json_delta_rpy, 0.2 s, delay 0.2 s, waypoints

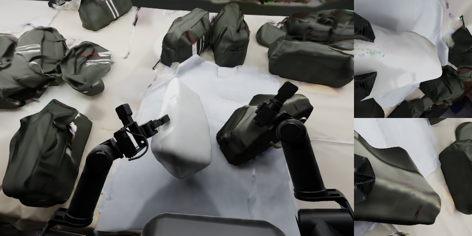R 608 -340 277, 55 -42 -72, -62 -79 -2, 0. L 517 142 271, 75 -36 -55, 10 -77 63, 45. Camera 143 36 957, 49 6 -87, 11 -99 0

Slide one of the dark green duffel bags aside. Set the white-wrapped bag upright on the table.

{"right": {"position": {"x": -4.6, "y": 9.0, "z": -11.9}, "rotation": {"roll": 0.6, "pitch": 1.3, "yaw": 1.0}}, "left": {"position": {"x": 2.1, "y": -3.2, "z": 10.1}, "rotation": {"roll": -1.3, "pitch": -1.1, "yaw": -0.3}, "grip": 0.00}}
